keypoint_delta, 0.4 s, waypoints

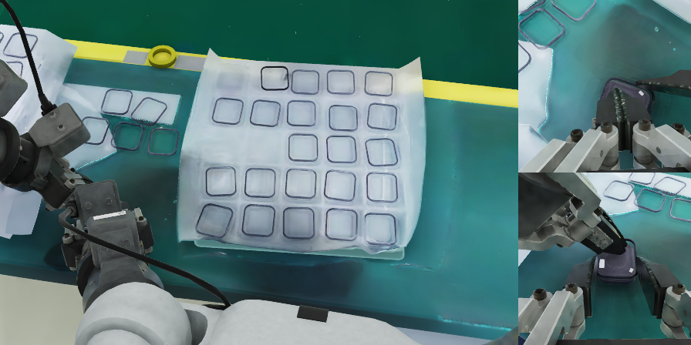R -180 789 570, -23 53 82, 96 0 27, 36. L -185 792 591, 43 84 33, 61 0 -79, 0. Camera 797, 0 78 62, 100 0 0

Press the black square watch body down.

R500503501511500503491500497 L501506500500500500500500500
